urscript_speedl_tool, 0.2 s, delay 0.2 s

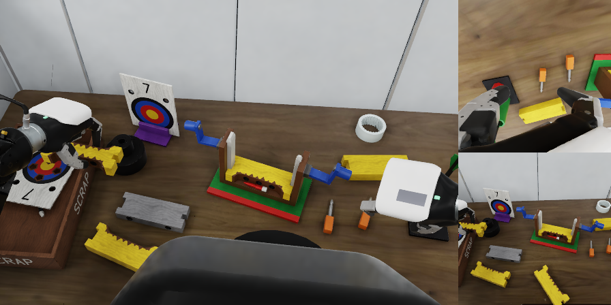R 280 639 349, 8 97 22, -92 -1 39, 60, tips -5 100 187, -5 178 181, -14 122 115, -33 124 111, -52 128 109. L -281 672 515, 21 98 0, 35 -8 94, 33, tips 10 116 181, 8 168 177, 17 123 114, 36 124 110, 55 128 108. Camera 815, 0 79 61, 100 0 0

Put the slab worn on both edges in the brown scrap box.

speedl(in_tool([0.000, 0.000, 0.000, 0.00, 0.00, 0.00]), a=5) # right
rq_move(92) # right
set_thumb([0.000, 0.000, 0.000]) # right
set_index([0.000, 0.000, 0.000]) # right
set_middle([0.000, 0.000, 0.000]) # right
set_ring([0.000, 0.000, 0.000]) # right
set_little([0.000, 0.000, 0.000]) # right
speedl(in_tool([0.071, -0.053, 0.004, 0.02, 0.00, -0.07]), a=5) # left
rq_move(230) # left
set_thumb([0.000, 0.000, 0.000]) # left
set_index([0.000, 0.000, 0.000]) # left
set_middle([0.000, 0.000, 0.000]) # left
set_ring([0.000, 0.000, 0.000]) # left
set_little([0.000, 0.000, 0.000]) # left
